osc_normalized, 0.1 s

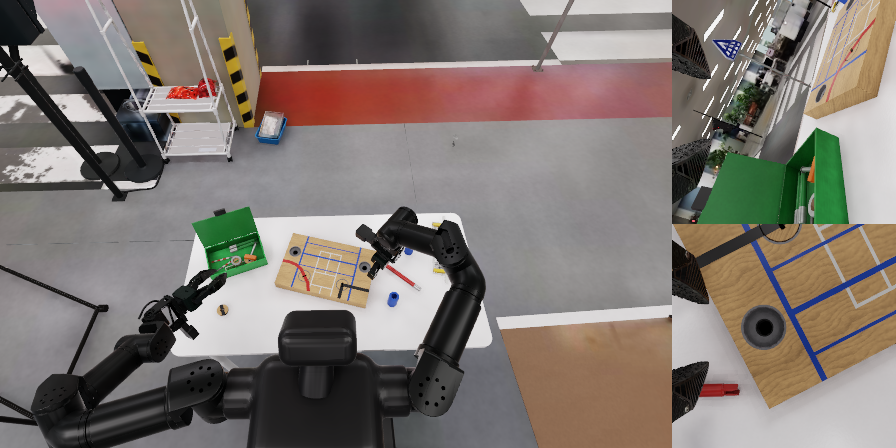R 484 -209 77, 7 6 -100, 73 -68 1, 56. L 423 355 226, 80 -55 -25, 43 81 -41, 57. Camera -108 -42 1327, 55 -1 -84, -2 -100 -1

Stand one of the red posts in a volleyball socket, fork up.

[-0.002, -0.089, -0.008, -0.042, 0.047, 0.010, -0.19, 0.000, 0.000, 0.000, 0.000, 0.000, 0.000, -0.22]
